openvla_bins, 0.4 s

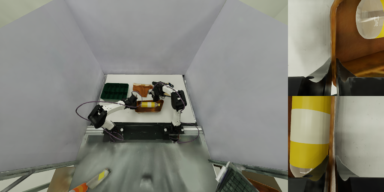R 111 60 1029, -64 55 53, -5 -72 69, 8. L -92 135 980, 25 14 96, 97 -3 -25, 6. Camera 964, -1 -52 -86

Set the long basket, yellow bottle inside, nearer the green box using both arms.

128 129 128 128 128 128 0 128 129 129 127 127 129 0
